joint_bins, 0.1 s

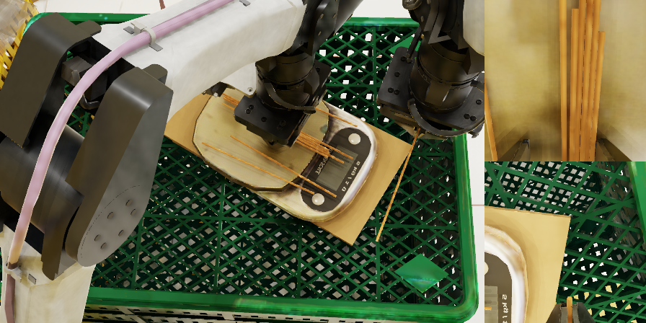R joints 14 101 72 -61 0 37, 302 -152 97, -1 0 -100, -38 -92 1, 2. L joints -36 124 93 -63 0 -97, 319 0 56, -5 3 -100, 87 -49 -6, 31. Camera -1 -7 737, 38 7 -92, 3 -100 -6

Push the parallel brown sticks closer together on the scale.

128 128 128 128 128 128 2 128 121 123 126 128 137 79
